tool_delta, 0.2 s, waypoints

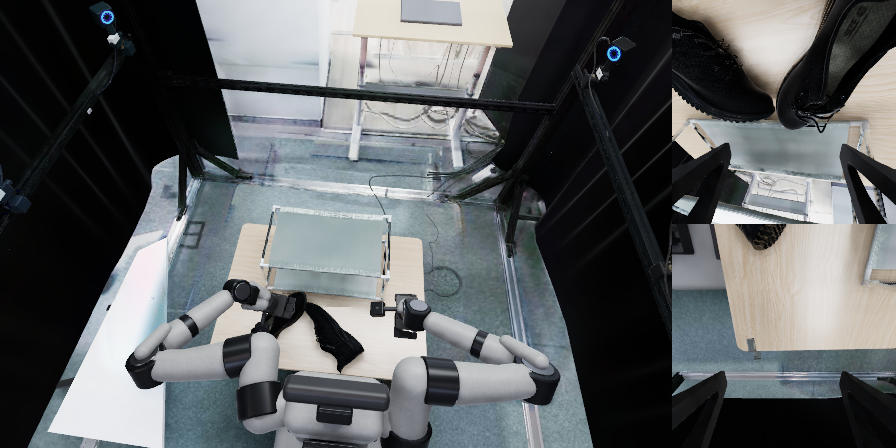R 232 1167 406, 1 100 2, 10 -2 99, 89. L -164 1232 476, 26 95 19, -94 20 28, 89. Camera 1418, 2 83 55, 100 -2 0

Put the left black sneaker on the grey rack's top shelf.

L515514506506501509500
